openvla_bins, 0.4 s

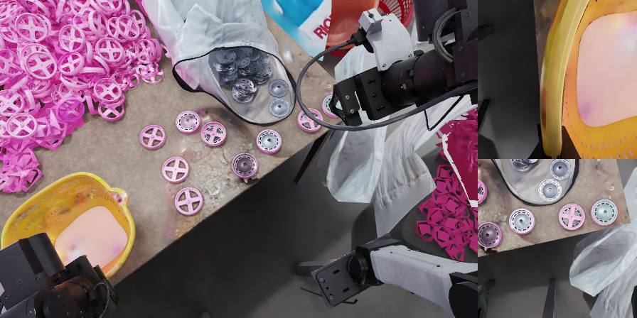R 200 -105 481, -19 -5 98, 91 -39 15, 98. L -260 231 547, -14 20 97, -58 -81 8, 4. Camera 706, 0 -35 -94

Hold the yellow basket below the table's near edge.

128 128 128 128 128 128 255 138 130 127 129 136 149 0
